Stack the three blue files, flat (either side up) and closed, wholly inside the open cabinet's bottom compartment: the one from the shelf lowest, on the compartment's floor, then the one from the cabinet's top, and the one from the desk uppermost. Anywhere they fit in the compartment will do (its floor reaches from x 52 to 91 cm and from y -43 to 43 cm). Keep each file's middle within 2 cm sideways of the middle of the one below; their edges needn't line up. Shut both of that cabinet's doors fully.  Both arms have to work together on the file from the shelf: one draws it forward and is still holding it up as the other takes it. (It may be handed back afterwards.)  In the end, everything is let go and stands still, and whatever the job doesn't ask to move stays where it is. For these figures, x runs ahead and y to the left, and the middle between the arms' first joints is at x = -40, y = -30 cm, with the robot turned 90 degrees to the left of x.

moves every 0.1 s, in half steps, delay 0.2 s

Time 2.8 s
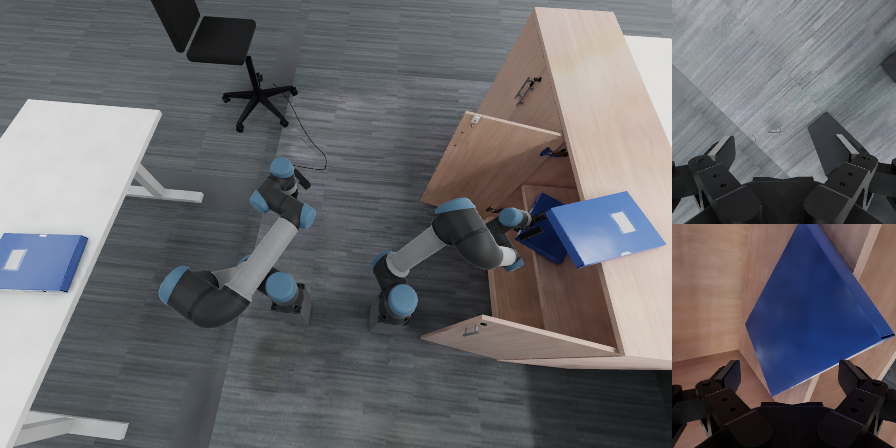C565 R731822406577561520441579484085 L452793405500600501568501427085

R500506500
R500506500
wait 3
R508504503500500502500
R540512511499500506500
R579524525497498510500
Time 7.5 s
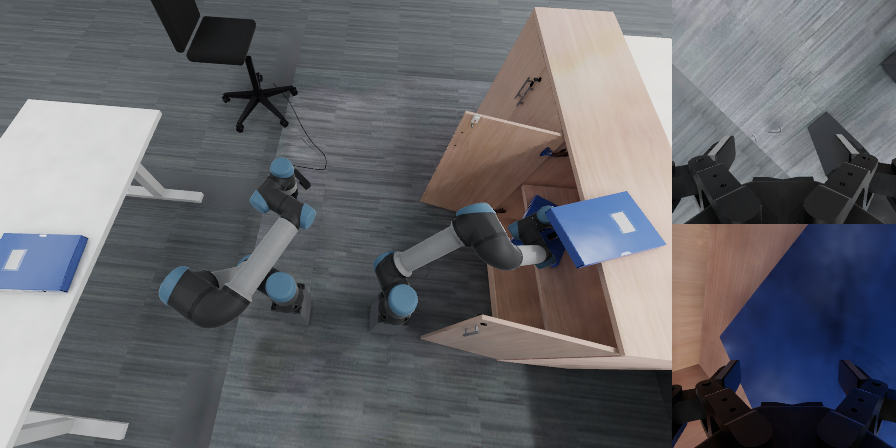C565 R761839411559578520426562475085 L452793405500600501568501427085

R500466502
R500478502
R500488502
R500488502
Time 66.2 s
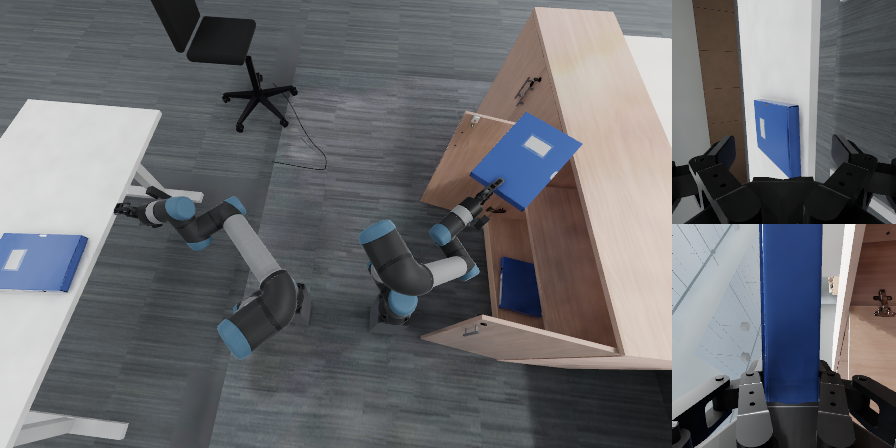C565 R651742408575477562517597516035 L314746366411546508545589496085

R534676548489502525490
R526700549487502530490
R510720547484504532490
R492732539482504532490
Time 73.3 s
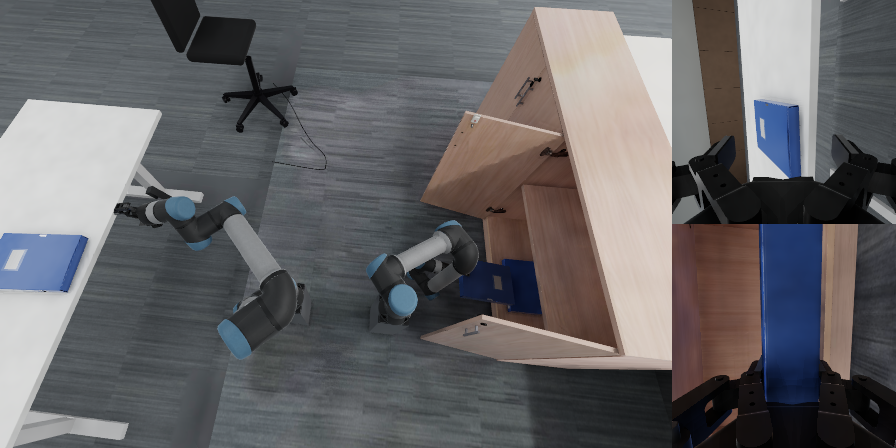C565 R684926372596521481478598501035 L314746366411546508545589496085

R502494504
R502496504
hold
hold
hold
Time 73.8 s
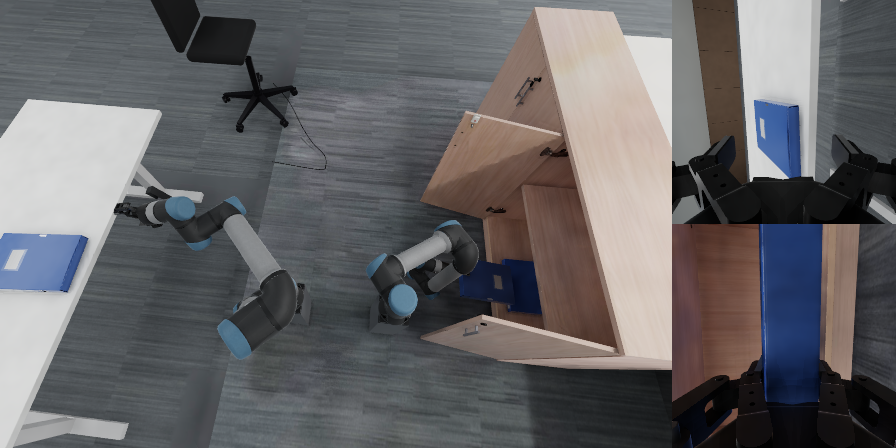C565 R685926372596521481479598501035 L314746366411546508545589496085

hold
R514504502
R553514508502500496490
R606526514501500492490
R653532514501500490490
R680528507499500488490
R689516494499500488490
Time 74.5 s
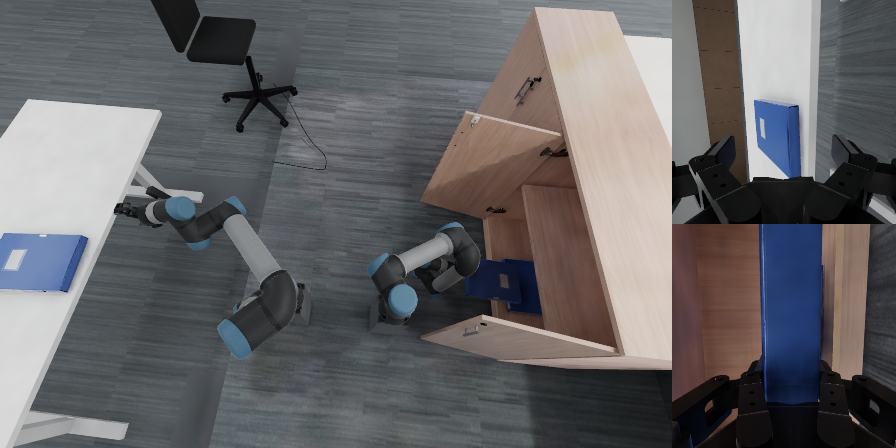C565 R697928374597518481482598502035 L314746366411546508545589496085

R677504483499500488490
R644496477497500490490
R592496481497500494490
R539502489
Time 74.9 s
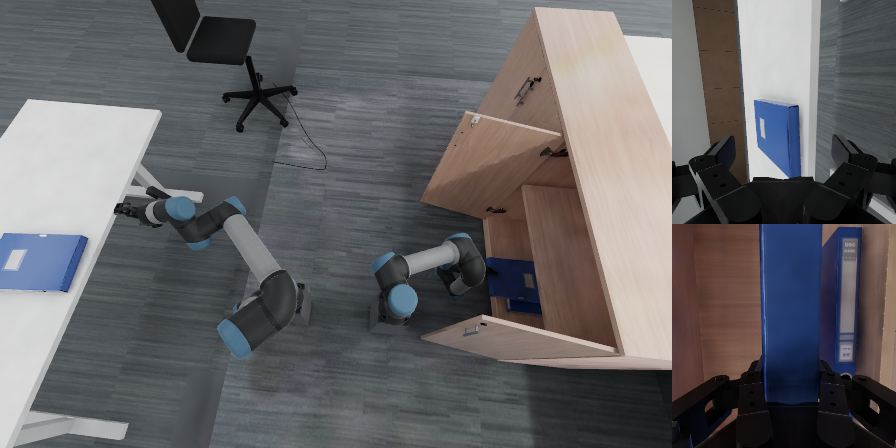C565 R731929374598510481490600502035 L314746366411546508545589496085

R507508495
R498508496
R498510496
R496510496
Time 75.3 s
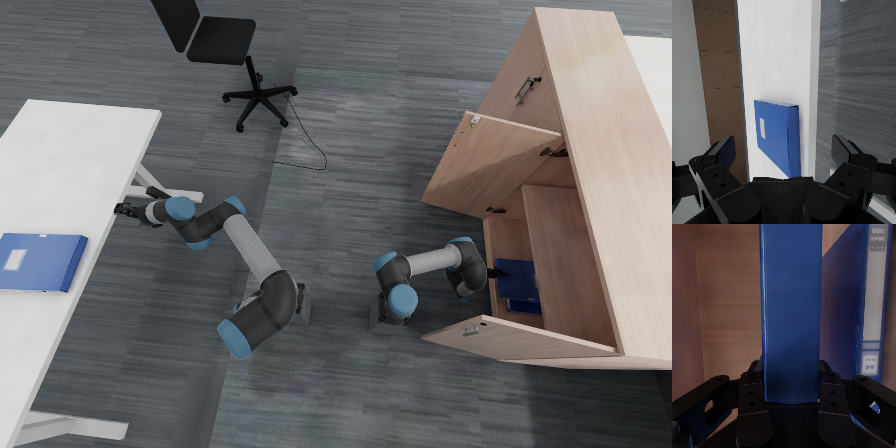C565 R739928372598508481492600501035 L314746366411546508545589496085

R496508498
R498506498
hold
R502514498
R506524499
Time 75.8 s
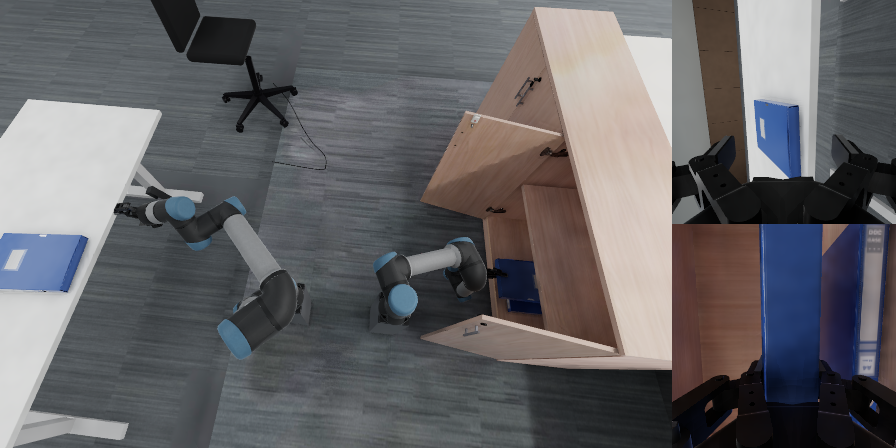C565 R739929372598508481492600501035 L314746366411546508545589496085

R506524499
R506524499
R506526499
R506524499
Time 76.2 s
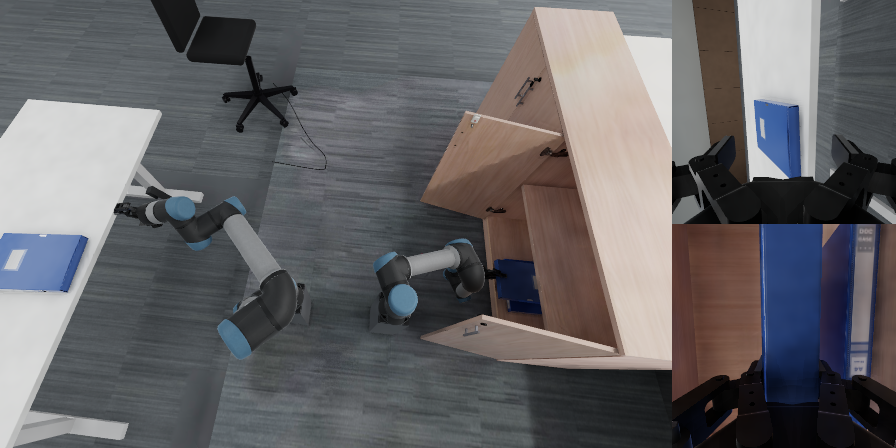C565 R740932372598508481492600501035 L314746366411546508545589496085

R506524499
R506528499
R506524499
R504518500500500502540
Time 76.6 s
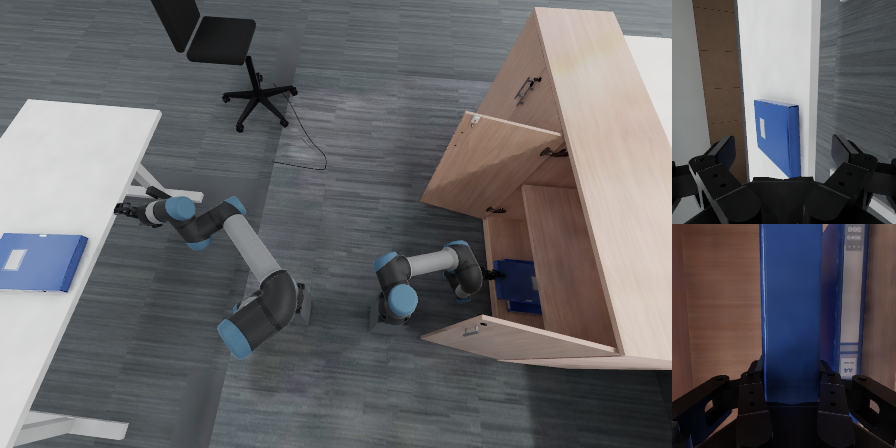C565 R741937372598508481492600501035 L314746366411546508545589496085

R504514500500500504540
R504516500501500506540
R504516500501500506540
R502516500501500506531
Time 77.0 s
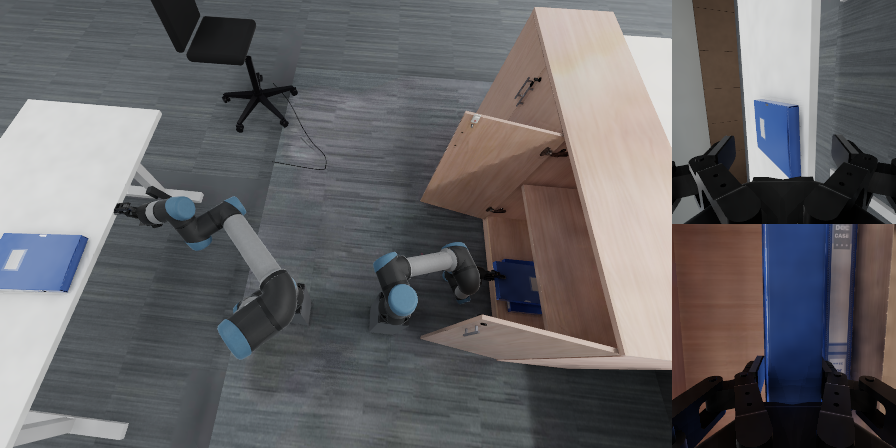C565 R742940372598510481490600501054 L314746366411546508545589496085

R504514500501500506519
R504512500501500506507
R504512500501502506500
R504506500
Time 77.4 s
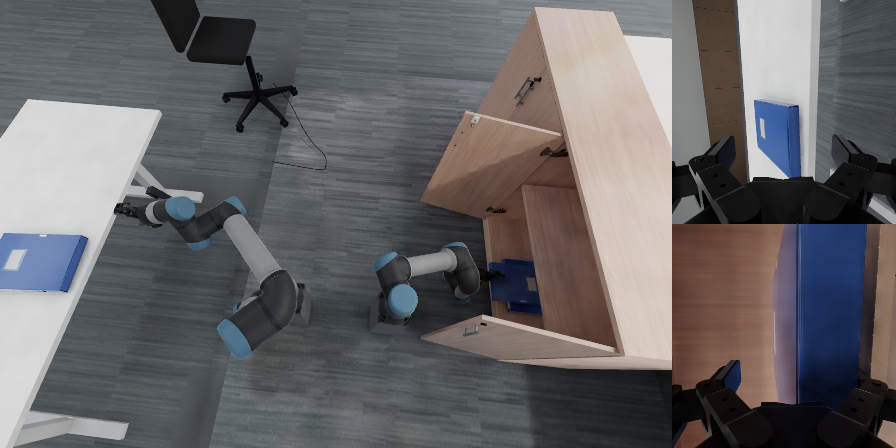C565 R742943372597513481487599501085 L314746366411546508545589496085

hold
R490498499500498504500
R478500501501496508500
R468498500501496510500
